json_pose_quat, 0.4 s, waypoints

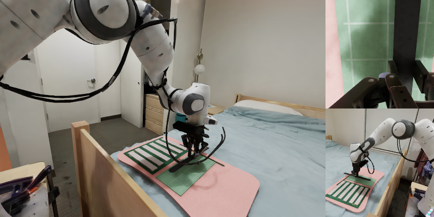R 686 -62 70, -1 -2 -100, -10 99 -2, 26. Camera 156 -421 458, 64 72 -26, 76 -65 7
{"arm": {"position": [0.686, -0.062, 0.070], "rotation": [0.005, 0.051, -0.999, 0.008], "gripper": 0.026}}

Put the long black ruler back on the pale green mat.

{"arm": {"position": [0.642, -0.084, 0.054], "rotation": [0.000, 0.053, -0.999, 0.001], "gripper": 0.000}}
